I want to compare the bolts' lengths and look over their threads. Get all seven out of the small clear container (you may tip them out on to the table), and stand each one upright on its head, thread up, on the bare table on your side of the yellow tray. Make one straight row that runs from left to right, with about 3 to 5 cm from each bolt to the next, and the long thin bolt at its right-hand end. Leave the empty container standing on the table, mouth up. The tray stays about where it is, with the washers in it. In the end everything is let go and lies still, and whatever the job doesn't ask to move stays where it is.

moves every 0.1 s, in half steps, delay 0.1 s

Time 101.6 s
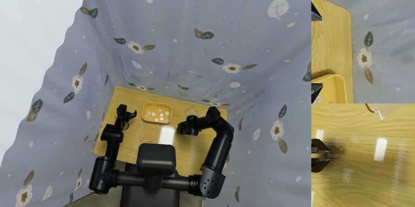C571 R547856309484599501495500400009e585724289 L453819349523558578596499472107e426785226

R474498492
R483500494
R494500499500500500514
R498500498500500500507
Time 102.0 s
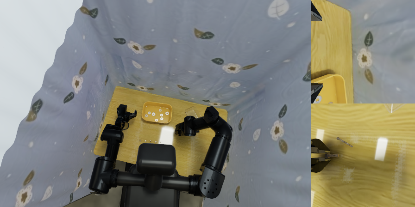C571 R544856308483599501495500400011e584724290 L453819349523558578596499472107e426785226

R512496500
R524494500
R531492502
R519494503
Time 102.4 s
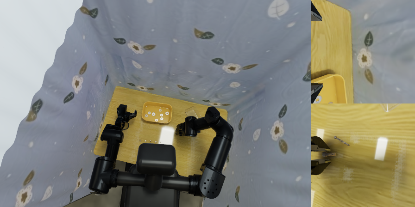C571 R547855307483599501495500400016e585723289 L453819349523558578596499472107e426785226

R515496504
R515498504
R519500503
R519498503
